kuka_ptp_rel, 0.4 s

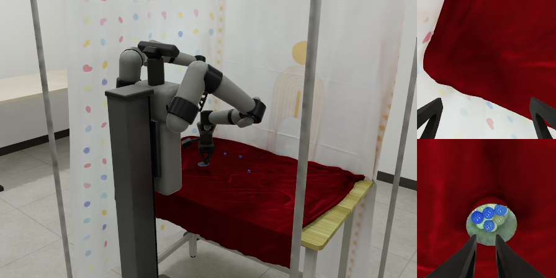R joints -54 21 -85 -107 -30 37 -71, 334 59 50, 0 1 -100, 71 70 1, 19. L joints -87 31 -85 -58 32 49 -63, 532 258 228, 1 1 -100, -82 -57 -1, 89. Camera -1074 -1114 825, 73 60 -34, 64 -77 0

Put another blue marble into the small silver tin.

R: PTP_REL {A1 -1.17, A2 11.83, A3 6.44, A4 4.58, A5 2.13, A6 -18.18, A7 1.91}
R: GRIP(26.3)
